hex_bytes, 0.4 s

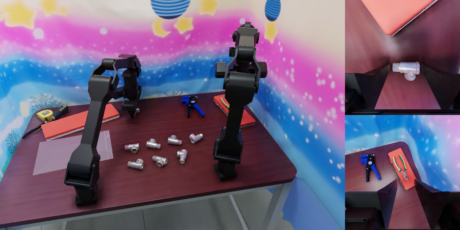R 265 474 907, 13 88 46, 99 -7 -14, 37. L -180 661 966, 0 100 -3, 3 3 100, 70. Camera 676, 0 58 82, 100 0 0

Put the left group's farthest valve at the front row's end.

8008008008008008008DB80380080A7F17FF800E3A
